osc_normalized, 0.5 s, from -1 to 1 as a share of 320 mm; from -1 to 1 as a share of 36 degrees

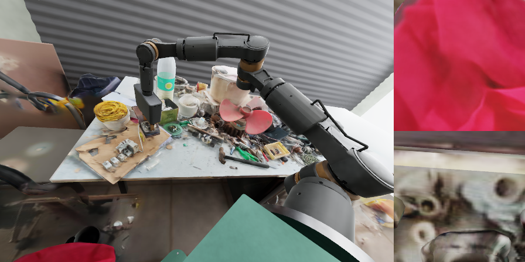R 618 -243 129, 9 -5 -99, -100 3 -10, 57. L 470 418 -344, 58 0 -81, 4 -100 3, 72. Base. Head -42 45. Camera 178 -33 511, 49 -61 -63, -65 -73 21

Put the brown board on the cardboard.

[0.004, -0.002, -0.090, 0.000, -0.001, -0.003, 0.55, 0.000, 0.000, 0.000, 0.000, 0.000, 0.000, -1.00, 0.000, 0.000, 0.000, 0.000, 0.000]
